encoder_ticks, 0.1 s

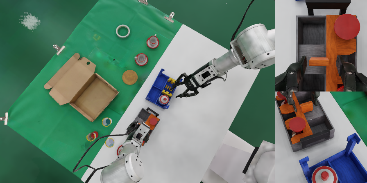R joints 37 62 -142 115 65 -49 64, 293 -118 168, 21 45 -87, 91 -42 0, 41. L joints -57 -41 153 -76 -75 64 -24, 341 135 78, -1 -34 -94, -100 1 1, 53. Camera 402 84 886, 8 -13 -99, -83 -55 0
2474,2750,429,3352,2790,1489,2777,41,1404,1587,3785,1182,1196,2771,1771,53

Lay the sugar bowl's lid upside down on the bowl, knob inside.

2469,2695,410,3305,2753,1495,2777,40,1386,1560,3776,1127,1189,2801,1741,55
